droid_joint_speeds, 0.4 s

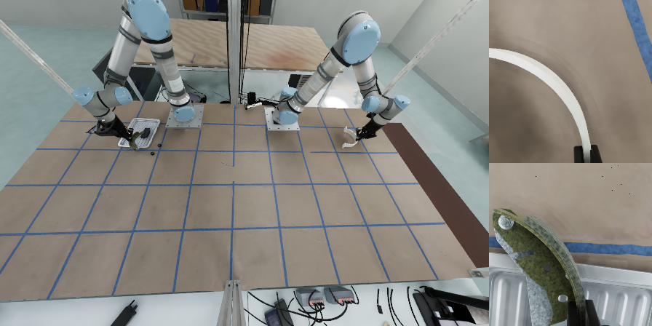R joints 25 -92 136 -135 -90 -70, 273 -649 63, -1 0 -100, 8 -100 0, 9. L joints -11 -111 -111 -48 89 -79, 234 880 53, 0 0 -100, 38 92 0, 7. Camera 866 9 805, -50 7 -86, 3 100 6

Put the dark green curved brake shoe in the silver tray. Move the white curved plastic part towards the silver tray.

[-0.39, -0.03, 0.03, 0.00, 0.01, -0.27, 1.00, 0.00, 0.00, 0.00, 0.00, 0.00, 0.00, 1.00]
